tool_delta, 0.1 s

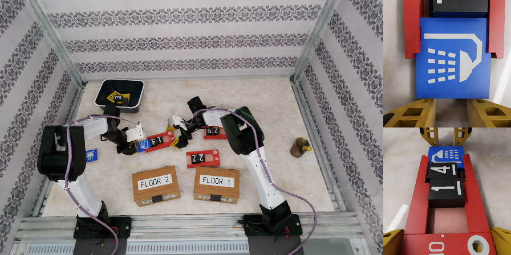R -119 878 539, -86 43 -26, -29 0 96, 70. L -277 880 493, 35 93 11, 29 0 -96, 24. Camera 893, -2 83 56, 100 3 0

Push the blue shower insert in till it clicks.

R501500501499500501489 L517499508499500500499
